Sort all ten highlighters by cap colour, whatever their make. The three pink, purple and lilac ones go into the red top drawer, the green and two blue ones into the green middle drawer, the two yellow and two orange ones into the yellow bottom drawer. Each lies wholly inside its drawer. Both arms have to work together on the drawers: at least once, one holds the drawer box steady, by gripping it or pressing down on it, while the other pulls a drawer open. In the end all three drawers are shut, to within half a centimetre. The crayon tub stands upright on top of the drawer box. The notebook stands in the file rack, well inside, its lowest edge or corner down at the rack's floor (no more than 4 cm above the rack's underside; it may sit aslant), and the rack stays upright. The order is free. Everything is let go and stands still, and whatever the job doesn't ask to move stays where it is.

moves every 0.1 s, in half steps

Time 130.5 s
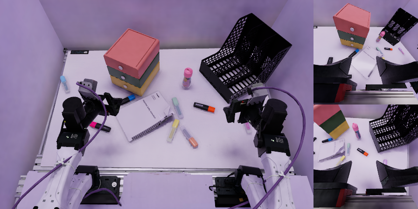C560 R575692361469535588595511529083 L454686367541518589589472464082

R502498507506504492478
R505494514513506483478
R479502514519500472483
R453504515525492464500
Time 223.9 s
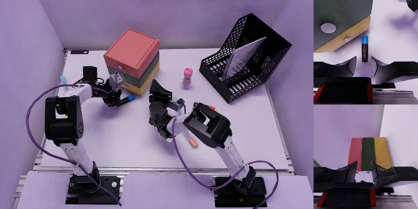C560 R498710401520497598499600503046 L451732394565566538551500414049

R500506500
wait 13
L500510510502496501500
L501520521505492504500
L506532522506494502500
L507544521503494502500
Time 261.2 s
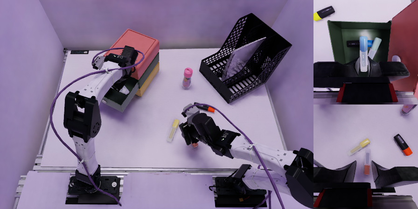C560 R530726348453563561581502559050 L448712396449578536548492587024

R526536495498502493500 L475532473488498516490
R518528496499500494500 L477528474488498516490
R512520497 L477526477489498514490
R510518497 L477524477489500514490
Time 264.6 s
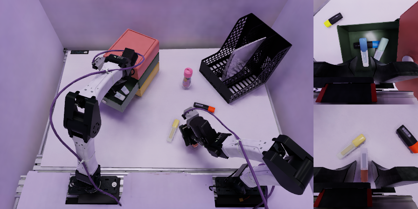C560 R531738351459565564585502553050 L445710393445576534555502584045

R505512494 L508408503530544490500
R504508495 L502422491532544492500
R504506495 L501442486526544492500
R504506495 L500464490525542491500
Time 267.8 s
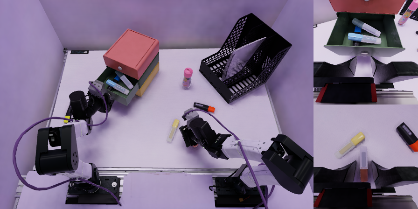C560 R532739351460565564585500552050 L442721390543530585589497455045

L547446609522498494500
L549456606516498495500
L550466599511498493500
L544466584511500496500
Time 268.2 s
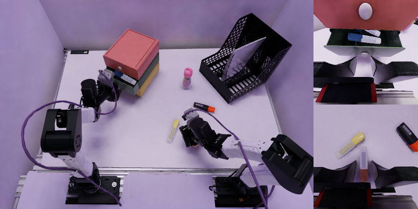C560 R532739351460565564585500552050 L450721405544530585589498455045

L536466571512500497500
L530462549515504497500
L527458536518508496500
L520458523516508495500
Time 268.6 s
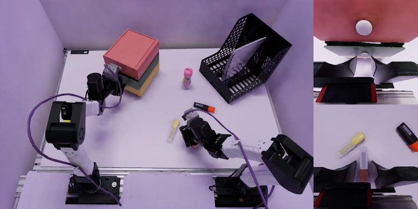C560 R532739351460565564585500552050 L454720411544530585589499454045

L518458516516508495500
L515458514516506495500
L513460513516506495500
L513460513516506495500
L513460513516506495500
L513460513515506497500
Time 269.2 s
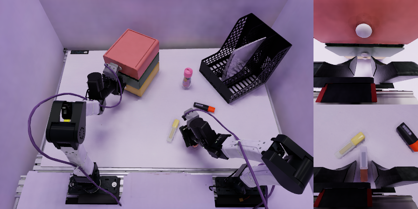C560 R532739351460565564585500552050 L454719412544528585589499454045

L511464511514506495500
L509472507511506496500
L506482502507504498500
L503492500
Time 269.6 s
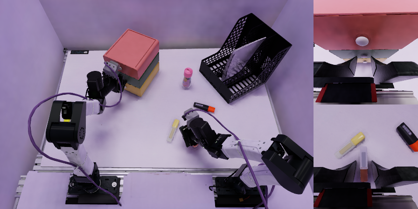C560 R532739351460565564585500552050 L455716414547523585588501452045

hold
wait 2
L503492487501504493500
L504486478503506487500
L498496460495508474500
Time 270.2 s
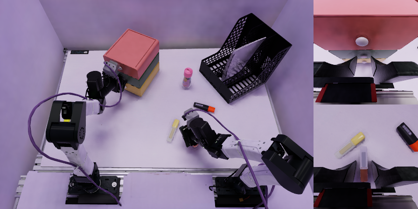C560 R532739351460565564585500552050 L456715413548521585587498451045

L490508441489510461500
L482536435478508450500
L475562440467504444500
L485578458463502446500
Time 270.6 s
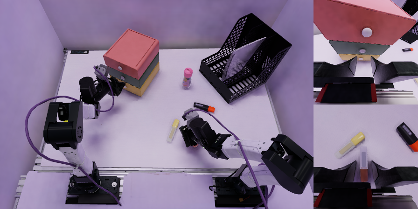C560 R532739351460565564585500553050 L454715408555514582583477448045

L492600468458502450500
L499602484461500459500
L504588498466498466500
L501566506476496482500
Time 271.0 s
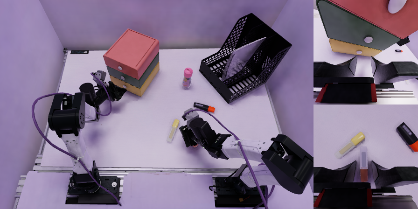C560 R532739351460565564585501553050 L454728407559516579575453454045

L496546515484492495500
L493526512492494501500
L492522507493494502500
L490530500490494503500
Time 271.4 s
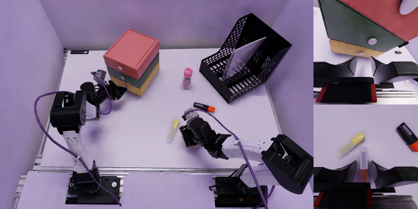C560 R532739351460565564585501553050 L454729409559515579574451454045

L491532495489494501500
L491532495489494501500
L492532497489494501500
L494530495489494501500
L495524496490496503500
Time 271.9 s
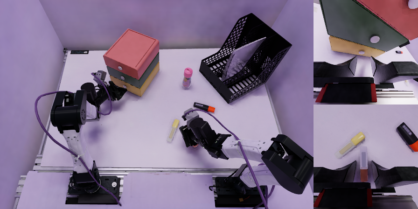C560 R532739351460565564585501553050 L454731409558517579575450456045

L495516496493496502500
L498510496
L498506496
L500502497
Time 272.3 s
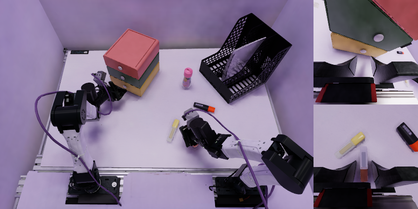C560 R532739351460565564585501553050 L453733409557520580576449459045

hold
L501502496
hold
hold
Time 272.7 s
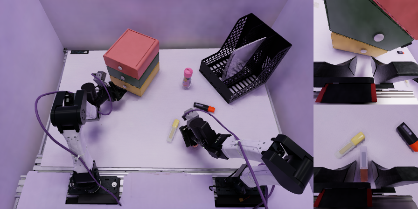C560 R532739351460565564585500553050 L453733409557520580576450459045

hold
hold
L501508508496496499500
L500514520491492498500
L504512528494494498500
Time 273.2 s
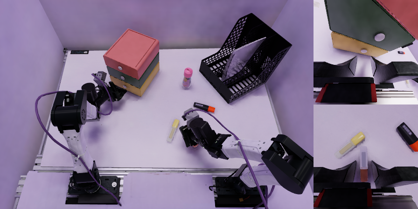C560 R532739351460565564585500553050 L453734409556521580577450460045

L509506535
L512492534502500497500
L512480530507504498500
L508480522507504498500
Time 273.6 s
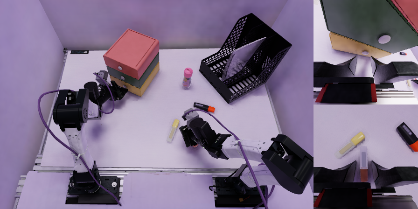C560 R532739351460565564585500553050 L454735411555522580577450461045

L505484519505502496500
L505484516505502496500
L505484516505502496500
L505484516505502496500
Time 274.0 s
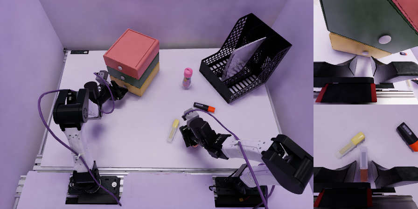C560 R532739351460565564585501553050 L454736412555522580577450461045

L505482516505502496500
L506484515505502496500
L505488509
L505492504
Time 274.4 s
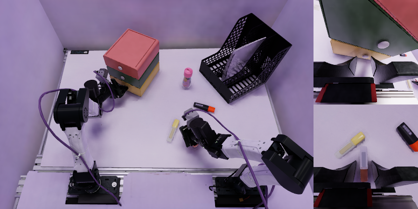C560 R532739351460565564585501553050 L455734414555520581577450460045

L503496500
hold
hold
hold
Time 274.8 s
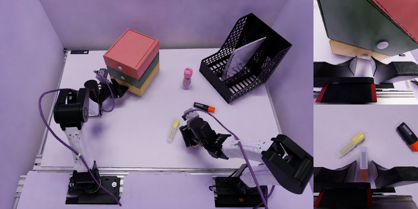C560 R532739351460565564585501553050 L455734414556520580576450459045

hold
L499500502500500500460
L499500502500500500460
L499500502500500500466
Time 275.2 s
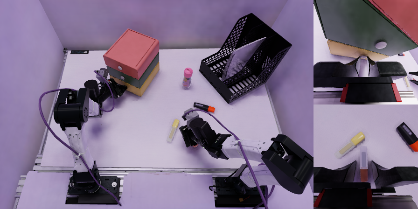C560 R532739351460565564585501553050 L456733413557519580575449458021

L496502502499498502480
L496502502499498502480
L496502502499498502480
L496502502
hold
L496496489506502505490
L496490476512508507490
L480490441512510507490
L463492411512510507490
L447494376511510509490
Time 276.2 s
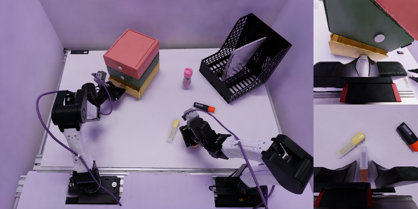C560 R532739351460565564585501553050 L452733407557518580575450458021

L441496364509510507490
L443500365507510508490
L448504371505508506490
L460510388499508504490
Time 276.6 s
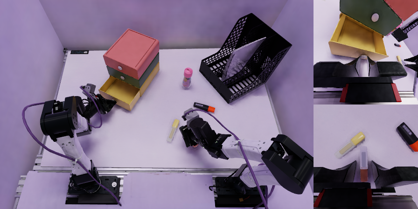C560 R532739351460565564585501553050 L443733390558518580575450457021

L469516400496506502490
L477512429496502502490
L479508448496496502490
L488508463
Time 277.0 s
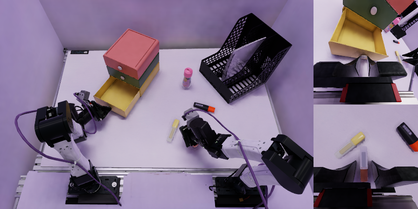C560 R532739351460565564585501553050 L438733382558519580575450457021

L492508471
L496508476
L497508478
L497508478
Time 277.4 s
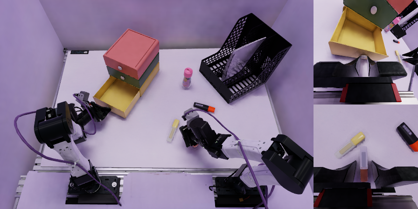C560 R532739351460565564585501553050 L438733381557519580576450458021

L497508480
L497508488
L499506494
L501506496
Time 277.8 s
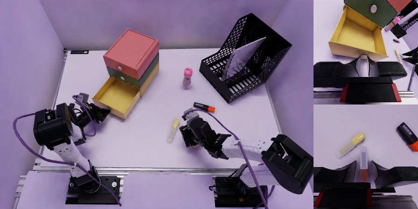C560 R532739351460565564585501553050 L438733379556519580576450458021

L501506496
L501506496
L502506497
L502506497
L502506497
L502506497
L502506497
L502506497
L502506497
L502506497
L502506497
L501506498
R499500502500500500460 L501506498498500499530
R499498502502500501460 L501506498498500499530
R499498502502500501460 L501504498498500499528
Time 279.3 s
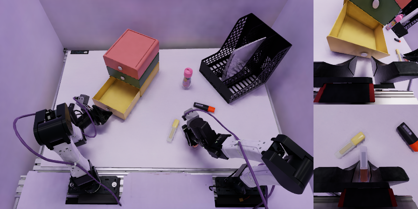C560 R532739351460565564585501553024 L438736378556522580576449461048

R499498502502500501477 L498490509
R507504498500504497477 L498480496507506501500
R515510494496506495477 L499482479507512501500
R516502492495508494490 L492478448508512503500
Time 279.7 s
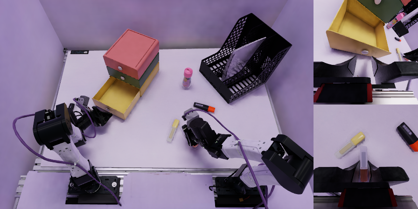C560 R532739351460565564585501552024 L437737376556524579576448462050

R519496489495510494490 L488472420509510505500
R508482486495510494490 L502460413508510503500
R493468487496508495490 L515452418508512503500
R472458494500506497490 L535450428504518495500
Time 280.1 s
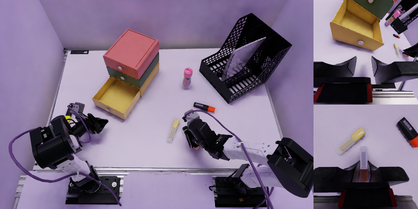C560 R533738348462568563586500551024 L434731365555523581579454460050

R457450500503504500490 L542454429499520484500
R452452506504502501490 L541468438496518482500
R451458505 L536478444495514484500
R444464507501502498490 L524482463497508490500
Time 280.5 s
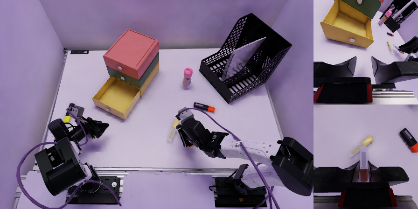C560 R525731347460567563584500554024 L438726358559521578576452456050

R434466507500502497490 L512482479499502494500
R405458515500500497490 L507486491
R381450519498500496490 L506492492499502494500
R354446526495494494490 L506494495499502494500
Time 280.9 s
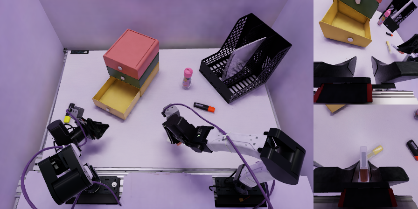C560 R508725348458568560582501557024 L438725357558521578576452456050

R342448525492488491490 L506494495
R344448539492482491490 L505492496
R352450547493476492490 L505492496
R358450560497460498490 L505492496
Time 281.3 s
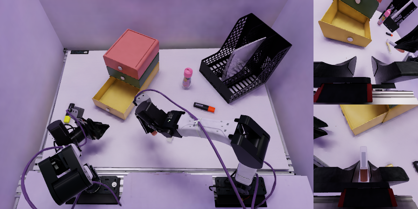C560 R481716355452569555577502564024 L438725357558521578576451457050

R363448569502446501490 L505492496
R371454582507430508490 L504494498
R377460597511422511490 L503494500
R392484604515422514490 L501496498
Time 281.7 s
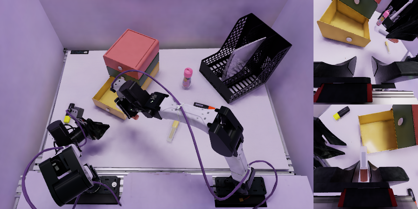C560 R460708369435564541556503583024 L439724356559520578575450456050

R401502603515424514490 L500498500
R409532594518434516490
R412546591520442520490
R432570569515454517490
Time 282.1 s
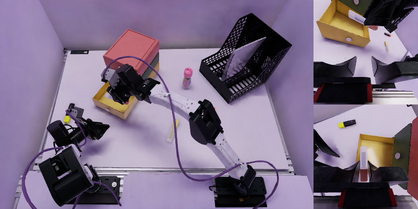C560 R446714385422556526532501595025 L439724356560520578574450456050

R440576555513464515490
R456566537509478512490
R464550530507490511490
R477528523505496509490
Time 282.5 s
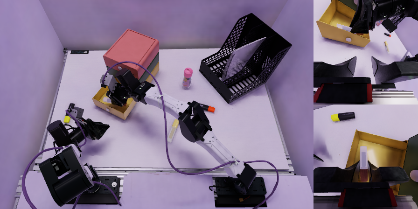C560 R441730389419556518523501597025 L439724356560520578574450456050

R485514519505500506490
R491498515505500506490
R491492515505500506490
R491492515505500506490
R491492515505500506490
R491492515505500506490
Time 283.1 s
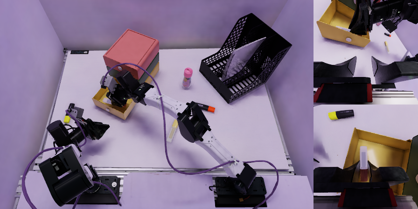C560 R440732390419556518523501597025 L439724356559520578574450456050

R491490515505500506490
R492490514504500505490
R495492509
R499494507
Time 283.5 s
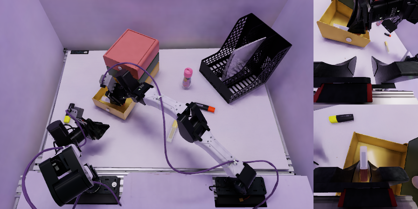C560 R439731391418554520523499597025 L439724356559520578574450456050

R503500502
R503500502
hold
hold
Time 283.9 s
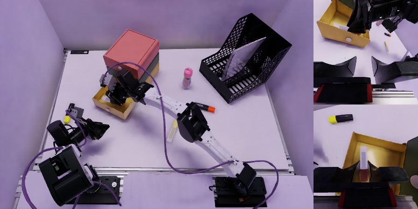C560 R439730392418554520523499597025 L439724356560520578574450456050

hold
hold
R500502497
R501504496
R502504497
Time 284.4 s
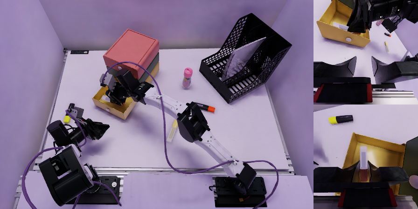C560 R439730392418553520523499597025 L439724356560520578574450456050

R502504497
R502506497
R502504497
R502506497
R502506497
R502504497
R501504498
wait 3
R500498500500500500527
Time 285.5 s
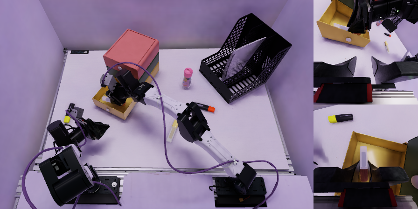C560 R439731392418554519523500597025 L439724356560520578574450456050

R500498500500500500527
R500498500500500500525
hold
hold
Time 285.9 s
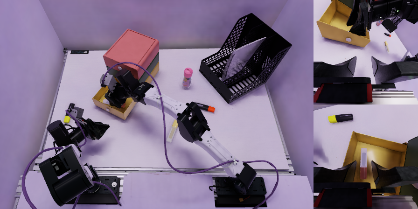C560 R439731392418554519523500597050 L439724356560520578574450456050

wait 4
R501488498502498501500
R501476498
R505460496504496505500
R509442495505498506500
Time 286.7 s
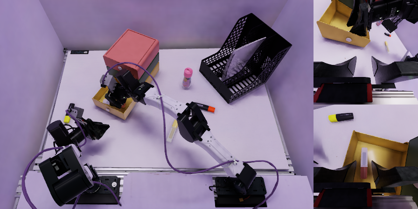C560 R440732391418555518522501598050 L439724356560520578574450456050

R515434494508498506500
R517414498511500509500
R516400502517502511500
R519400505517504511500
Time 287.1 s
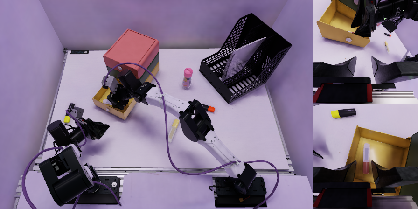C560 R443729388419557517521501598050 L439724356560520578574450456050

R519412505517506508500
R521424506515506507500
R522436504515506504500
R526442500513506503500
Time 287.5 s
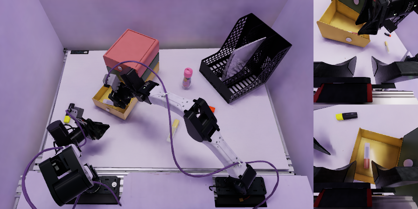C560 R447724386420557518522499598050 L439724356560520578574450456050

R527440498513506503500
R525436497515504504500
R524432496514504505500
R525434494514504505500
